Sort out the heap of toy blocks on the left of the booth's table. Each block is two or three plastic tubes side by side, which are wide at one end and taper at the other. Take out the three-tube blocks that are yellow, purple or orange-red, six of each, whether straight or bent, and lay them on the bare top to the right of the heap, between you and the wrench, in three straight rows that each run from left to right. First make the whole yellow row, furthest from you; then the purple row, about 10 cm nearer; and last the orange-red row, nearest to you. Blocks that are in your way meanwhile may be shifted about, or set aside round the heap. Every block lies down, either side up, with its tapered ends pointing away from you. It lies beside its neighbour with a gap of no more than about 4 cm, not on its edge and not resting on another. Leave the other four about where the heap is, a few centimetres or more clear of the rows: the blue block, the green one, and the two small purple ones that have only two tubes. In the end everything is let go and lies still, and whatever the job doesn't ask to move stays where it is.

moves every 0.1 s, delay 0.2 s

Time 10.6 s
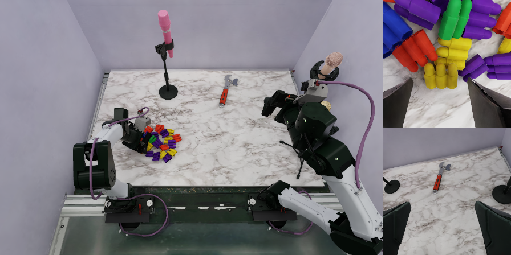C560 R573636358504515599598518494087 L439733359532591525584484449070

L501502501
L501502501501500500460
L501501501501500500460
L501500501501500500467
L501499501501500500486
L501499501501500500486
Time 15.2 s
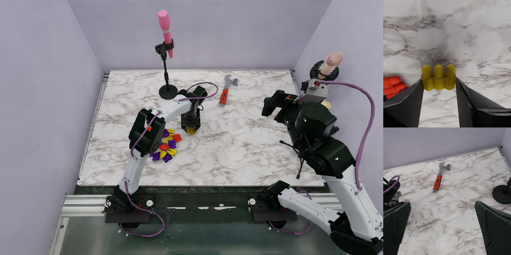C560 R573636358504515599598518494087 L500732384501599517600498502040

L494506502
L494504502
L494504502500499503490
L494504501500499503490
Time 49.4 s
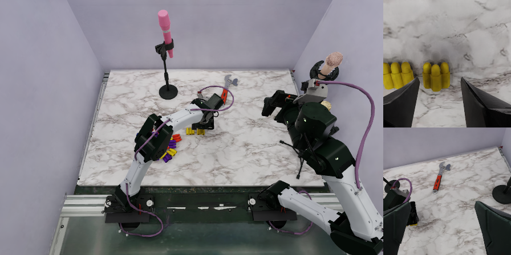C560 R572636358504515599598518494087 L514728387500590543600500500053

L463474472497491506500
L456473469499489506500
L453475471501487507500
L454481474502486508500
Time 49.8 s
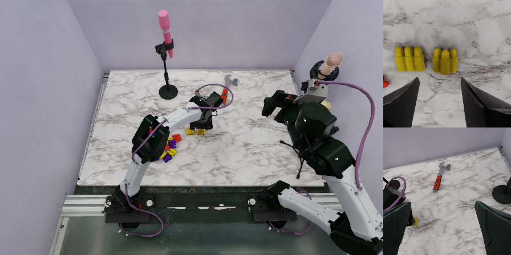C560 R572636358504515599598518494087 L508723381495592539600504505053

L453486475502485509500
L451489474503484510500
L452490474503485510500
L451488474504484510500
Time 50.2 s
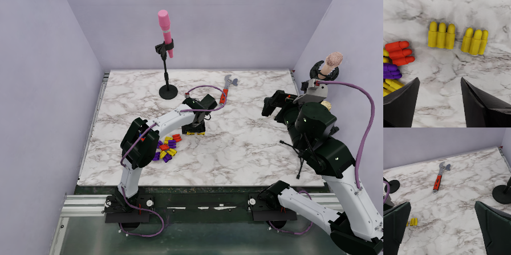C560 R572636358504515599598518494087 L495720372483591537598511518053

L453487477504485509500
L455489478504486509500
L462491482503489508500
L465494486503491508500
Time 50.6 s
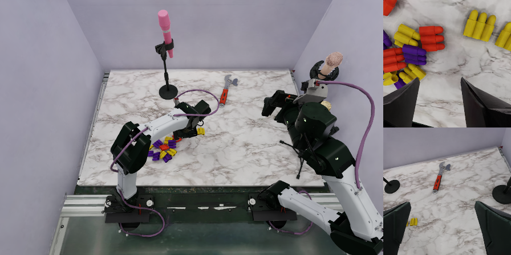C560 R572636358504515599598518494087 L487718366475589537594515529053

L468497488503492507500
L469499489503493507500
L471498490503494507500
L475497493503495506500
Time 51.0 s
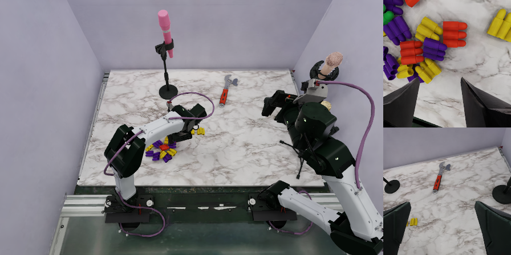C560 R572636358504515599598518494087 L481718363469588536592518536053

L477497494503495506500
L477497494502496505500
L477497494502496505500
L477497493502496505500
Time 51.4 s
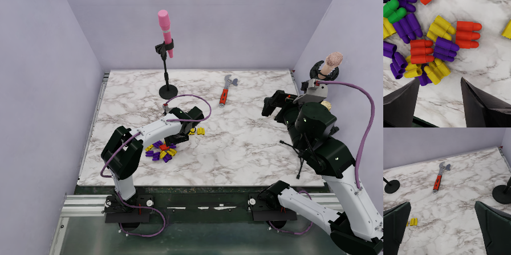C560 R572636358504515599598518494087 L477719361466587536590519539053

L481496495503497505500
L484496496502498505500
L486496498502498504500
L486496498502498504500
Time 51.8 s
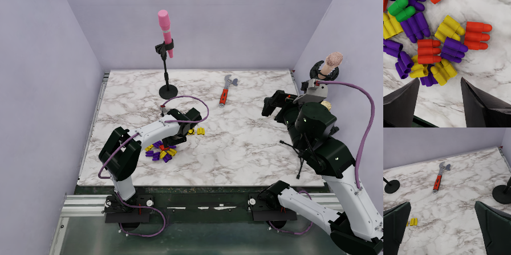C560 R572636358504515599598518494087 L475719360464587535589520541053

L486495498502499504500
L486495498502499504500
L488496498502499504500
L492497499501499503500
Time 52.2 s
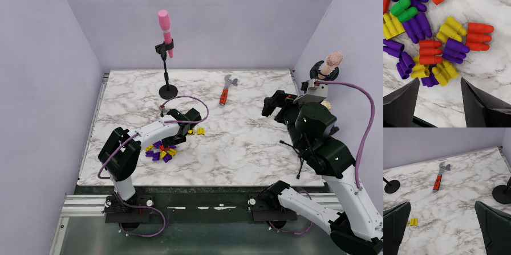C560 R572636358504515599598518494087 L474719360463586536588520542053

L495499498
L497501498
L499501498
hold
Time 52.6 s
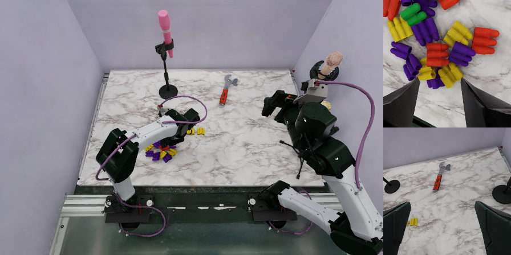C560 R572636358504515599598518494087 L472718360461584537588522543053

hold
hold
hold
L497509500499500500492
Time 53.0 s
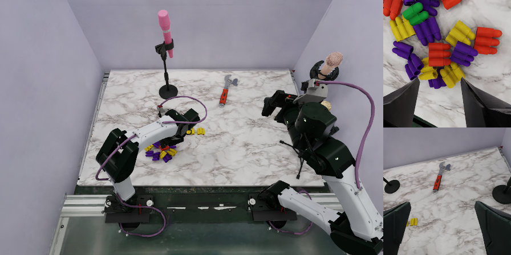C560 R572636358504515599598518494087 L471718359460584536587522543053

L494517499499499501492
L494517500499500500494
L498516504
L502514507
L504512507502501498500
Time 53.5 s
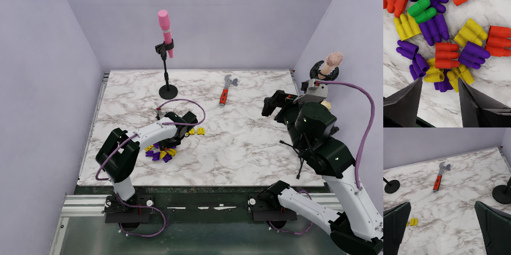C560 R572636358504515599598518494087 L468722357457584533586526544046

L504509507
L505506507
L504505506
L503505505
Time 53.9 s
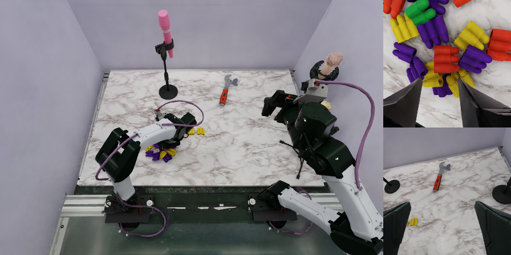C560 R572636358504515599598518494087 L468724358459584534586524545046

L503505504
L502507503
L501508502
L499511501
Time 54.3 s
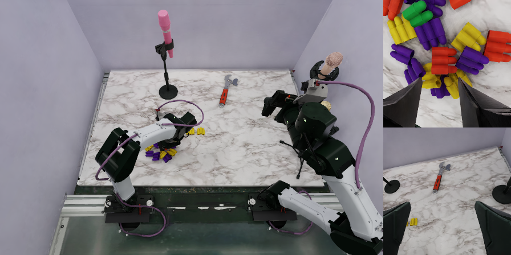C560 R572636358504515599598518494087 L469724359460584535587523544046

L498511501
L498511501
L498511502
L499511502
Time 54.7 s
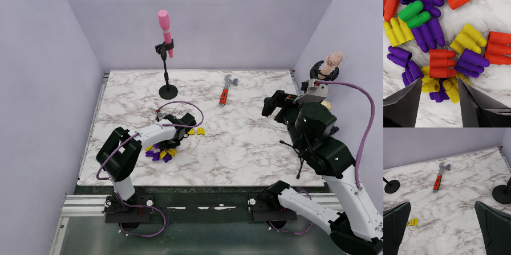C560 R572636358504515599598518494087 L468727359459584535587524544046

L499509502
L500507501
L500505501
L500504500
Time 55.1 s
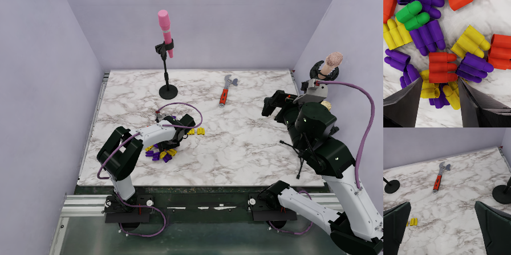C560 R572636358504515599598518494087 L467729359459584535587523544046

L500503500
L500503500
L500503500
L500502500
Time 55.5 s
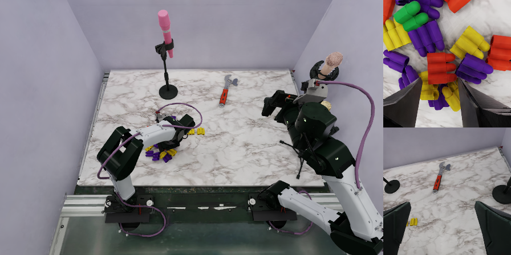C560 R572636358504515599598518494087 L467729360460584535587523544046

L500502500
hold
hold
hold
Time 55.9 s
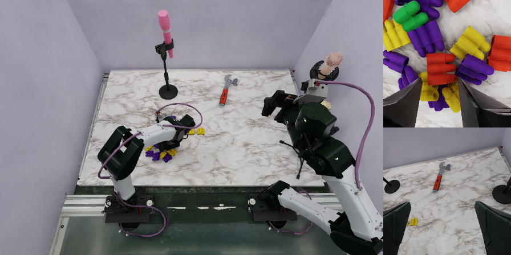C560 R572636358504515599598518494087 L467730360459584535587524544046

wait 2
L500500500
L500500500500500499475
L500500500500500499475
L500500500500500500482
L501500500500500500486
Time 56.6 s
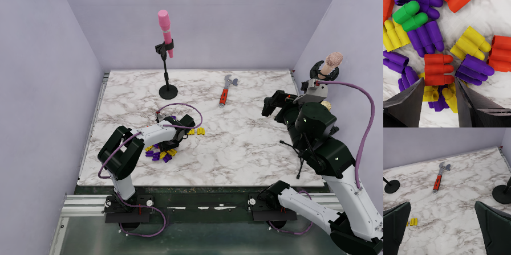C560 R572636358504515599598518494087 L467730360459584535587524544036

L501500499500500500486
L501500499500500500486
L501496499
L501492499
L502486500
L502479500
L503466499
L503456499
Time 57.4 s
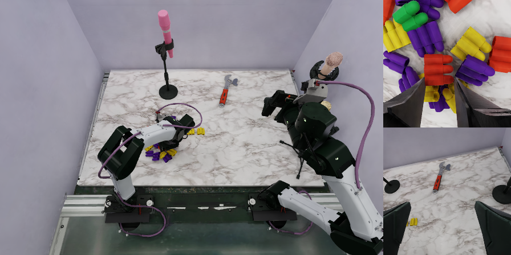C560 R572636358504515599598518494087 L467729360459584534587525544036

L492456488506500498490
L481460477511501498490
L473467468513501499490
L469478465516501501490
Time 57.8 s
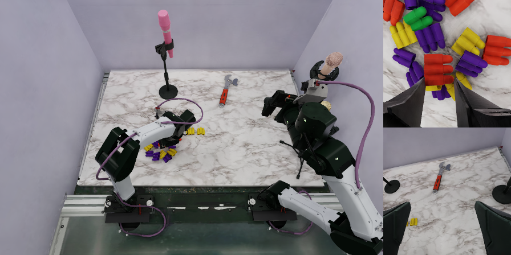C560 R572636358504515599598518494087 L466720359461584537587521544036

L468488468518501502490
L470495472518500502490
L471498476520500501490
L473499479522499499490
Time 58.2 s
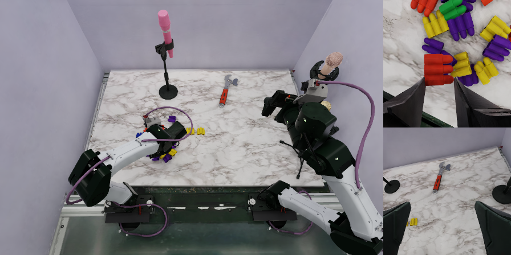C560 R572636358504515599598518494087 L456716346461578549589517543036

L477501482520499499490
L479507485520498499490
L481512488519498500490
L483512491515498501490
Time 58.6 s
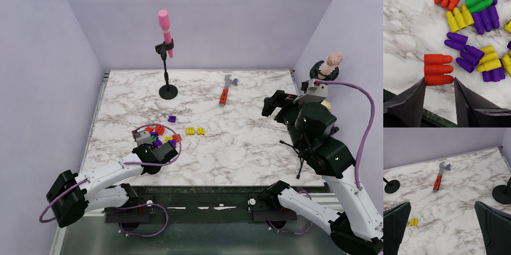C560 R572636358504515599598518494087 L449718338464569562590508543036

L488513496513497499490
L493511501512497498490
L496511502510498499490
L499511503508499498490
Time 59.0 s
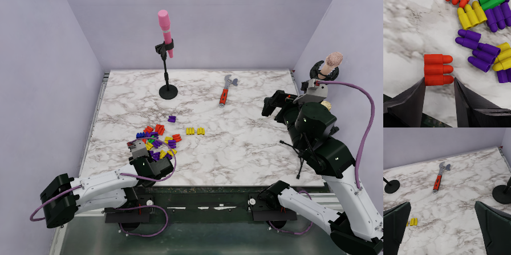C560 R572636358504515599598518494087 L444724335462562568589506544036

L502508505507498498490
L502506505506499498490
L502505505505499499490
L502505505505500498490
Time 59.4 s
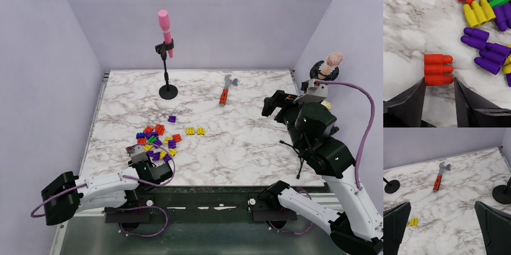C560 R572636358504515599598518494087 L444728334461560570589504545036

L502504504504500499490
L501504504504500499490
L501504504503500500490
L501504503503500500490
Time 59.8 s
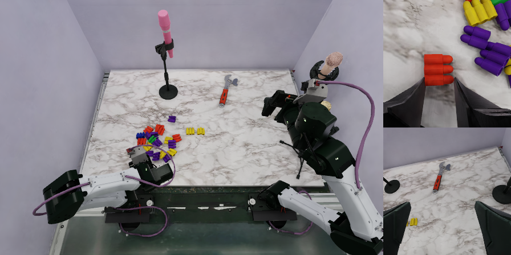C560 R572636358504515599598518494087 L444730335462560571589502546036

L500504503503500500490
L500502503503500500490
L500501502503500500490
hold
